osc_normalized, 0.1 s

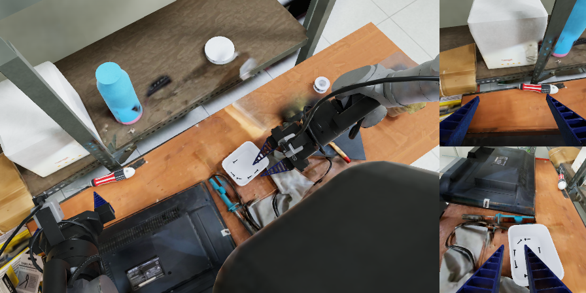R 287 -195 80, 7 86 -51, 99 -2 10, 33. L 445 216 162, 82 -13 -56, -17 -99 -2, 103. Camera 146 29 922, 28 -20 -94, -58 -82 0

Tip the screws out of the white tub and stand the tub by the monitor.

[0.004, 0.007, 0.003, 0.007, -0.005, 0.020, 0.34, 0.000, 0.000, 0.000, 0.000, 0.000, 0.000, -1.00]
